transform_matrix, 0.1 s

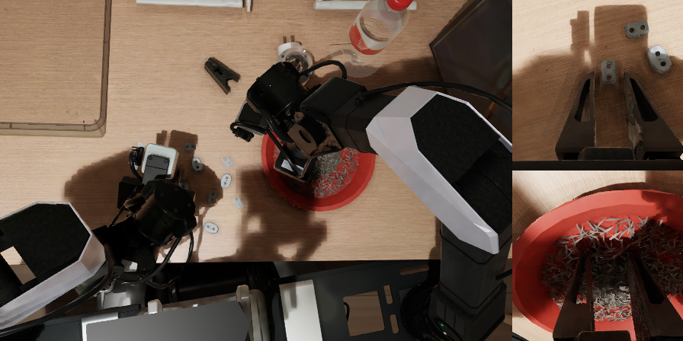R 257 -164 15, 0 0 -100, 85 -53 0, 27. L 250 35 12, 62 -24 -75, -35 -94 2, 23. Camera 149 -19 850, 10 -9 -99, -14 -99 8
right matrix: 0.529 0.849 -0.003 0.257 0.849 -0.529 0.002 -0.164 0.000 -0.003 -1.000 0.015; gripper: 0.027
left matrix: 0.704 -0.347 0.620 0.250 -0.250 -0.938 -0.241 0.035 0.665 0.015 -0.747 0.012; gripper: 0.023

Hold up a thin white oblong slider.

right matrix: 0.529 0.849 -0.002 0.257 0.849 -0.529 0.002 -0.164 0.000 -0.003 -1.000 0.015; gripper: 0.026
left matrix: 0.704 -0.346 0.621 0.250 -0.248 -0.938 -0.242 0.035 0.666 0.016 -0.746 0.012; gripper: 0.021
